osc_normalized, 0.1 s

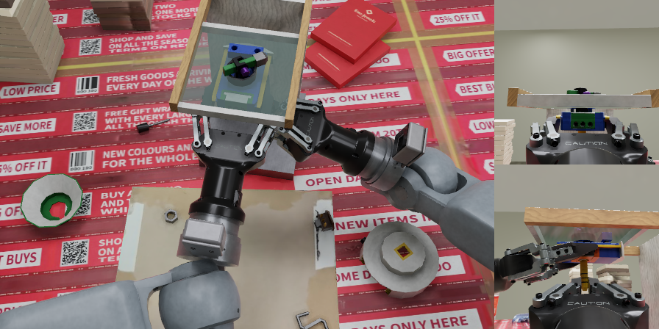R 578 -19 248, 33 88 35, 93 -36 1, 11. L 583 -21 290, 93 -27 26, -28 -96 0, 65. Camera 126 24 840, 51 -6 -86, -11 -99 0

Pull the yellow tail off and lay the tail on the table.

[0.000, 0.000, 0.000, 0.000, 0.000, 0.000, 1.00, 0.000, 0.000, 0.000, 0.000, 0.000, 0.000, 0.02]
